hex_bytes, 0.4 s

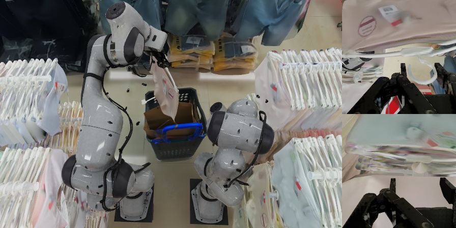R 377 1330 560, 47 88 -11, -3 14 99, 69. L -25 769 675, 40 89 23, -30 -11 95, 47. Camera 1983, -1 88 48, 100 1 0

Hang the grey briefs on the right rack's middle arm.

81D7D881F8048047F938D8047F77F8800800800CDC
